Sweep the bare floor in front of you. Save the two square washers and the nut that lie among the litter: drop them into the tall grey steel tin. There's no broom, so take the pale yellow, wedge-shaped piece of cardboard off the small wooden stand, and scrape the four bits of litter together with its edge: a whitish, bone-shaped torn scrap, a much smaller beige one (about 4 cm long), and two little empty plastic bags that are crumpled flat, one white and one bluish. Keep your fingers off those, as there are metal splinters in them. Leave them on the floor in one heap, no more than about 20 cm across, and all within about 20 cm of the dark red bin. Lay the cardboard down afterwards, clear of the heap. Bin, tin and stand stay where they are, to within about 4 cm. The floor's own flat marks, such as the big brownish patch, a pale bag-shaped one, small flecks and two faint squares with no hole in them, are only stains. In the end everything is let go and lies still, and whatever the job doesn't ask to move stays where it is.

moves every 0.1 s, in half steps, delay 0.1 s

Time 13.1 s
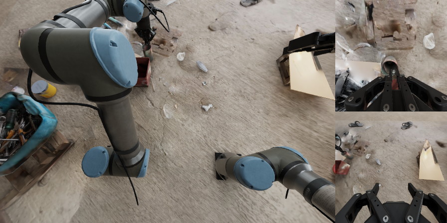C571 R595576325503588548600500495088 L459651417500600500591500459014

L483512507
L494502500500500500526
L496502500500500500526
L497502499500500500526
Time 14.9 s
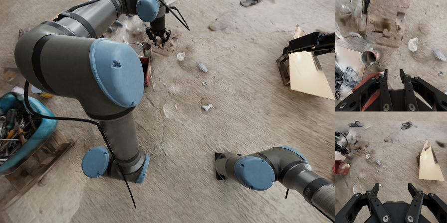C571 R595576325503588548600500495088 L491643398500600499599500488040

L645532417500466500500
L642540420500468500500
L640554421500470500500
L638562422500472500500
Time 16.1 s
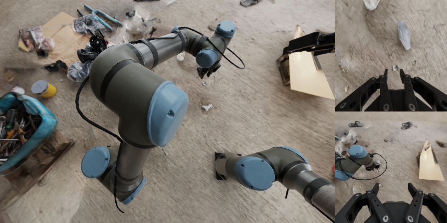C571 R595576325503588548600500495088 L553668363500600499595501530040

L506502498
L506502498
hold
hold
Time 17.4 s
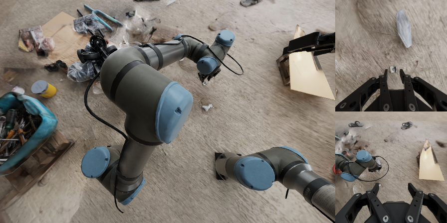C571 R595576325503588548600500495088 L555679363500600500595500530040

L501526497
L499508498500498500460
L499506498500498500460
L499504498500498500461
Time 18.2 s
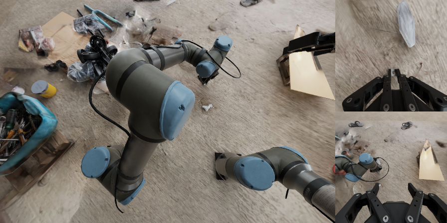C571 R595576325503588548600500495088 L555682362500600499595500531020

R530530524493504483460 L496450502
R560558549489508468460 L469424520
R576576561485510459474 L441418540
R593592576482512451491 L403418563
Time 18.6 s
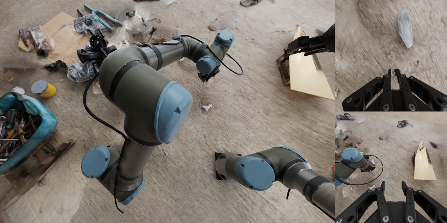C571 R604585332519588542598483491047 L550672365500600499595500530020

R596594577479512450500 L383422571
R599596580478514448500 L370424579
R598594578480514448500 L370424579
R601596579481514450500 L368428578
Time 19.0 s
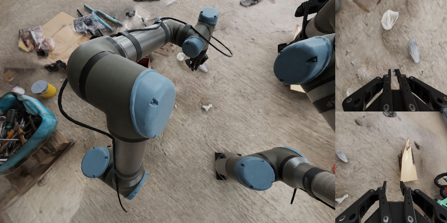C571 R624604349554580526584447487045 L525657380500600499595500530020

R598594578481512450500 L367428580
R600596577478512448500 L365434581
R596592579480512448500 L365438581
R598598572480514448500 L360452581
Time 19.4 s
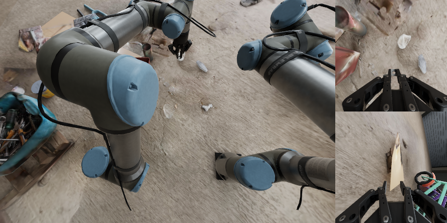C571 R642622363579560512561421490045 L501646395500600499595500530020

R597600565480514448500 L359460582
R591608542481514450500 L354482581
R586610522482512451500 L354498581
R562590504486510462500 L362530574
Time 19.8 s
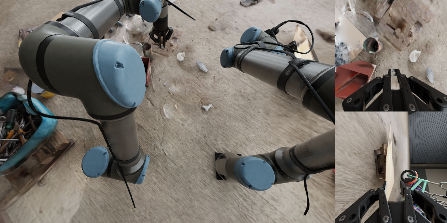C571 R657639370593536500536407496045 L478643407500600500595500530020

R544566501488506472500 L370546568
R522532500495504487500 L402552550
R511518500498502494500 L429542537
R503504501 L466524517
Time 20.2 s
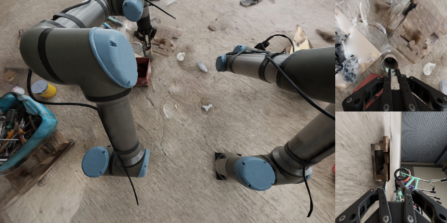C571 R663647370597524495524403500045 L458652418500600500595500530020

L480512509
L494502502500500500520
L494502502500500500520
L496500502500500500520
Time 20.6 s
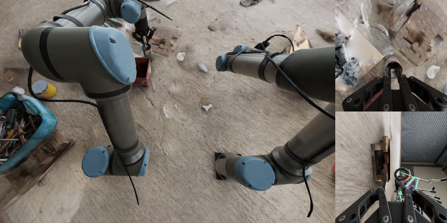C571 R663648370597524495524403500045 L457653418500600499595500530033

L496500502500500500513
hold
hold
hold
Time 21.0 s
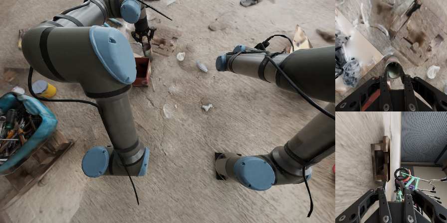C571 R663648370597524495524403500045 L457653418500600499595500530039

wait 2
R517510499 L486484488503502501500
R534522499 L474470474505504502500
R557530496 L448440450510510504500
R568530495 L431422436512512503500
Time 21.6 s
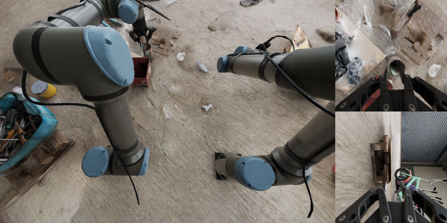C571 R668651370597524495524403499045 L453649414499600502596500528039

R563522495 L417406422515516505500
R550514496 L414404419517516504500
R529508496 L413400417517518504500
R518506497 L411400418516520502500
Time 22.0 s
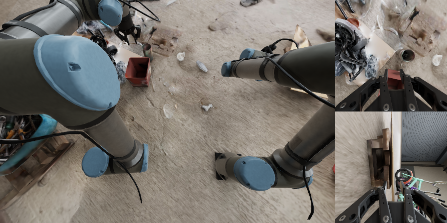C571 R678654370597524495524403499045 L437632399498599512598500518039

R507502497499500498460 L413400417516522502500
R506500498499500498460 L414402415516524502500
R501500497499500498460 L415402417515528500500
R501502497497500499472 L415402417513532501500
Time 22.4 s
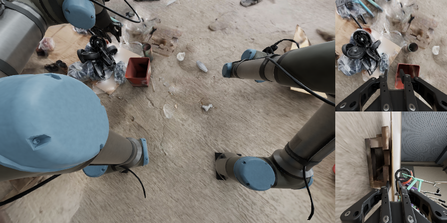C571 R679654369597524495524403499008 L419611383500597523600500499039

R499502498498500501489 L415404417514538498500
R500500500498498501495 L414404415514540498500
L414404415516548496500
L416402414516552496500
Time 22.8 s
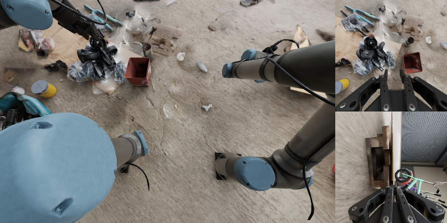C571 R679654369597524496524403500004 L403594367510595530596499472039

L420404419517556495500
L422408422515556494500
L439430439513546495500
L454446454509536496500
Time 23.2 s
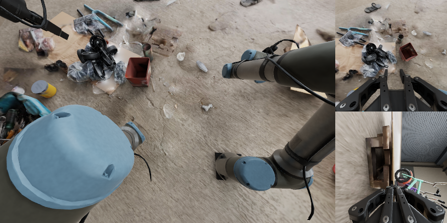C571 R679654369597524496524403500004 L390579354524591533582499443039

L480476478506518498500
L490488491502508499500
L500500500
hold
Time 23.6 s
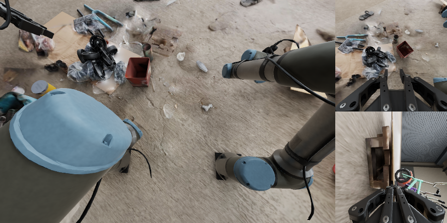C571 R679654369597524496524403500004 L388576352526591533579500438039

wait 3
R499474498
R499448498
R474408500501504502497
R448388505502506504497
R407378511504510509497
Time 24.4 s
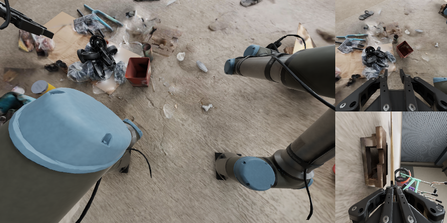C571 R673638369596525493525403500004 L388576352526591533579500438039

R386388513504512514497
R367396519506520519497
R367402524506526524497
R364410532509534531497
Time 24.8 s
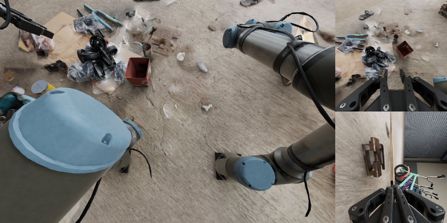C571 R653622372592535483535407495004 L388576352526591533579500438039

R363418534510536535497
R357428543516542539497
R356432546517546541497
R355440553523552544497
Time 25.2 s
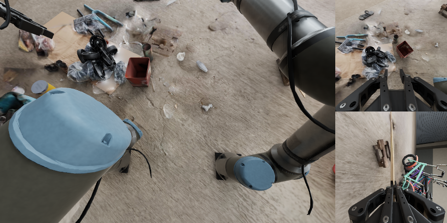C571 R627607380574558466553419475004 L388576352526591533579500438039

R354444555528554545497
R352452561537558545497
R353456564540560544497
R361466566545562540497
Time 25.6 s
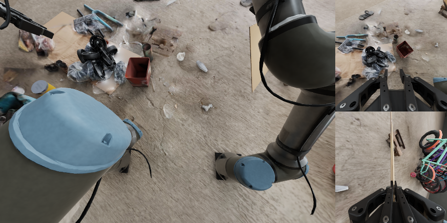C571 R597597392534586462556448435004 L388576352526591533579500438039

R365472566548562536497
R369482566552562530497
R371484565557562526497
R378494565558562519497
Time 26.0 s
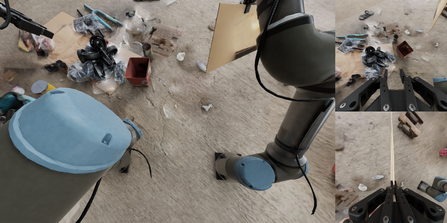C571 R573594405506599486530485406004 L388576352526591533579500438039

R381500563561562515497
R384520564562560508497
R388532563562560504497
R404564551553552497497
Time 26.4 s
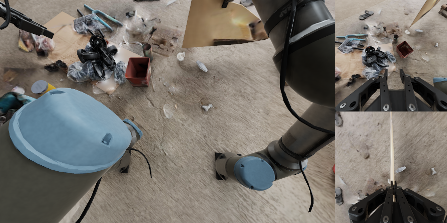C571 R554598416502598520497520402004 L388576352526591533579500438039

R421582540544546497497
R449592508526528495497
R466584486516518497497
R478560453506506500497
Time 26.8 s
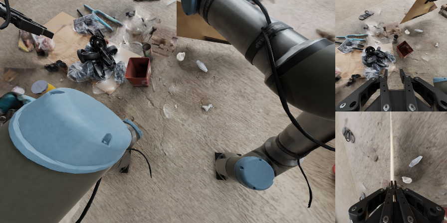C571 R543616418511592538477540411004 L388576352526591533579500438039

R477542436
R479522424
R479520424
R479508431494500502497
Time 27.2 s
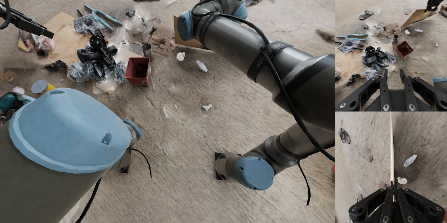C571 R540622407511592539476540412004 L388576352526591533579500438039

R481500434488500503497
R478494427486500504497
R475494415488500503496
R470492398491500504496
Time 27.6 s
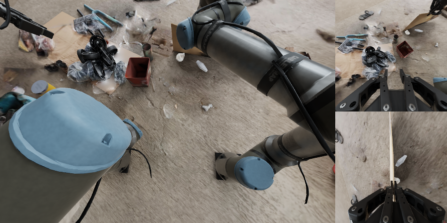C571 R535622391509594532475533409005 L388576352526591533579500438039

R468492390491500504495
R467492381493500503495
R468492383492500501495
R467492381492500501495
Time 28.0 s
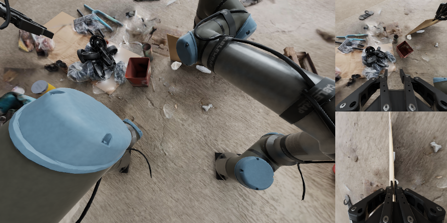C571 R530620371508596527475528407005 L388576352526591533579500438039

R466494380493500503495
R467496377494500502495
R467494377494500502495
R467494381
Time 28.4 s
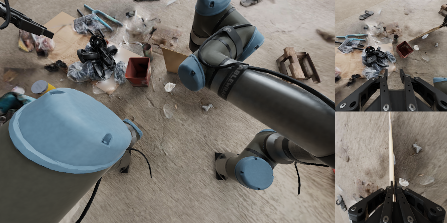C571 R525620351507597524474525407005 L388576352526591533579500438039

R467496381494500502495
R470498393
R475498404496500502495
R478498412
